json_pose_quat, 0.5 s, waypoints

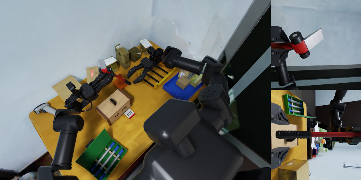R 479 -204 242, 1 96 -27, 100 -1 -1, 54. L 478 -65 415, -1 -97 24, -100 1 1, 14. Camera 21 188 1002, 41 -38 -83, -68 -73 0
{"right": {"position": [0.479, -0.204, 0.242], "rotation": [0.426, -0.569, -0.560, -0.426], "gripper": 0.054}, "left": {"position": [0.478, -0.065, 0.415], "rotation": [0.561, 0.435, -0.436, 0.553], "gripper": 0.014}}

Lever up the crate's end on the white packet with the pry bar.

{"right": {"position": [0.477, -0.181, 0.233], "rotation": [0.429, -0.569, -0.560, -0.423], "gripper": 0.055}, "left": {"gripper": 0.000}}
